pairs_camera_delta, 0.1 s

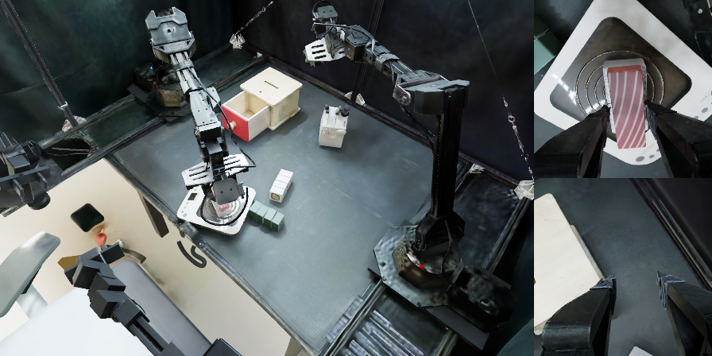R 159 -364 1078, -23 -4 97, 94 -26 21, 31. L -119 45 875, 0 67 74, -92 29 -27, 24. Camera 794, 1 -63 -77

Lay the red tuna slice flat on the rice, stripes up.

R: position x=+0 y=+0 z=+0 rotation rx=-0.1 ry=+0.0 rz=+0.0 grip=-1 | L: position x=-1 y=+4 z=+9 rotation rx=+1.3 ry=+0.0 rz=+0.6 grip=-8
